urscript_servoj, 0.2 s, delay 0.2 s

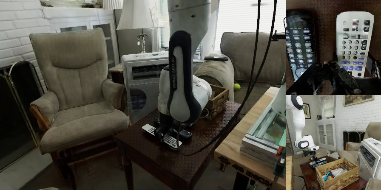R joints 44 51 0 -136 32 194 11, 362 241 19, 14 -3 -99, -4 100 -3, 50. Camera -20 682 523, 68 -59 -44, -68 -73 -7
servoj([0.7630, 0.8981, -0.0086, -2.3661, 0.5563, 3.3839, 0.1921])
rq_move(113)

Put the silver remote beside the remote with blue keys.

servoj([0.7630, 0.8951, -0.0086, -2.3688, 0.5563, 3.3839, 0.1921])
rq_move(58)
